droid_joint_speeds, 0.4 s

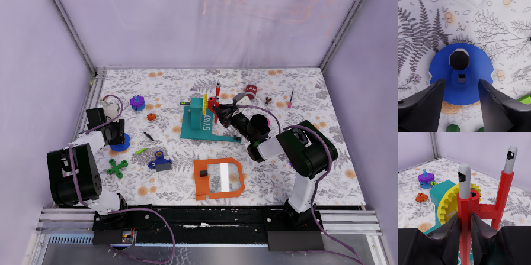R joints 28 105 35 77 -14 2, 389 -36 180, 71 69 15, 69 -72 0, 14. L joints 9 86 40 -10 9 12, 326 374 44, 61 0 -79, 0 -100 0, 41. Camera -194 15 965, 51 2 -86, 1 -100 -1

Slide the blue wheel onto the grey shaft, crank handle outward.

[0.00, 0.00, 0.00, 0.00, 0.00, 0.00, 1.00, 0.00, 0.03, -0.02, 0.05, 0.00, 0.00, 0.52]
